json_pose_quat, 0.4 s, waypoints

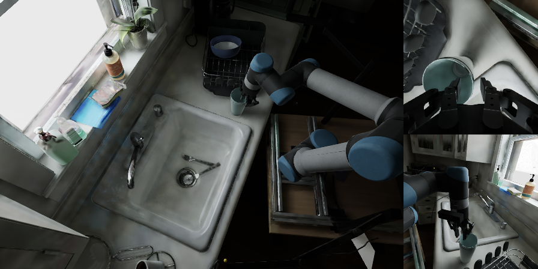R 326 -192 154, 7 -11 -99, -50 86 -12, 32. Camera 475 498 1142, 3 -45 -89, -100 -8 0
{"arm": {"position": [0.326, -0.192, 0.154], "rotation": [0.018, -0.259, 0.964, -0.060], "gripper": 0.032}}

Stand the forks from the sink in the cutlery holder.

{"arm": {"position": [0.336, -0.172, 0.224], "rotation": [-0.039, -0.259, 0.965, -0.018]}}
